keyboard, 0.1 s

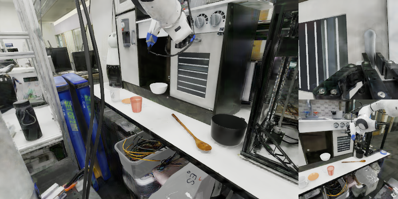R 176 -13 714, 52 36 78, 30 -93 22, 18. Camera 384, -1 35 94, 100 3 0

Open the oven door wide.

> a5 s9 q4 x18
